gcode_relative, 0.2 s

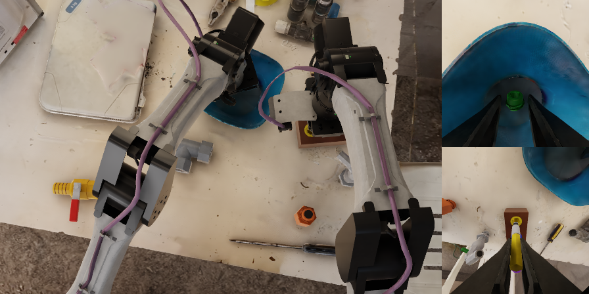R 438 -122 106, 0 -2 -100, 97 26 0, 13. L 514 51 22, 22 -8 -97, 42 -89 17, 40. Camera 142 12 990, 23 4 -97, 17 -99 0

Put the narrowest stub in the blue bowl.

T1 G91 G1 X0.1 Y-0.2 Z-4.7 A0.4 B-0.2 C0.1 S0.0
T2 G91 G1 X0.0 Y-0.2 Z7.7 A0.1 B0.2 C-0.1 S40.0
